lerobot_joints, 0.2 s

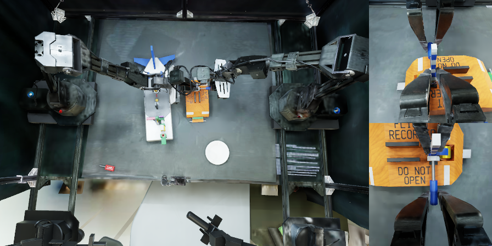R joints -16 0 41 15 29 -31, 71 -121 61, -3 36 -93, 100 7 0, 10. L joints 8 24 36 7 -37 -3, 66 -51 69, 6 -92 -39, -100 -7 0, 6. Camera -248 -16 963, 18 0 -98, 3 -100 0
{"right_j1.pos": -16.3, "right_j2.pos": -0.2, "right_j3.pos": 41.2, "right_j4.pos": 14.7, "right_j5.pos": 28.8, "right_j6.pos": -30.9, "right_grip.pos": 16, "left_j1.pos": 8.4, "left_j2.pos": 23.7, "left_j3.pos": 35.8, "left_j4.pos": 6.6, "left_j5.pos": -36.8, "left_j6.pos": -3.1, "left_grip.pos": 9}

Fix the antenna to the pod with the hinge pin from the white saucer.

{"right_j1.pos": -15.9, "right_j2.pos": 0.7, "right_j3.pos": 39.6, "right_j4.pos": 14.8, "right_j5.pos": 28.8, "right_j6.pos": -30.8, "right_grip.pos": 0, "left_j1.pos": 8.4, "left_j2.pos": 23.7, "left_j3.pos": 35.8, "left_j4.pos": 6.6, "left_j5.pos": -36.8, "left_j6.pos": -3.1, "left_grip.pos": 0}
